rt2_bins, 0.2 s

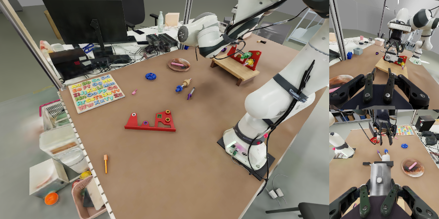R 479 90 286, -4 61 -79, 100 0 -5, 65. L 502 263 304, 10 -94 -33, -95 -19 25, 44. Camera 4 1086 669, 47 -45 -76, -62 -78 7

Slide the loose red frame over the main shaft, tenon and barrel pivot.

0 129 122 127 127 149 107 184 125 143 122 137 152 142 129
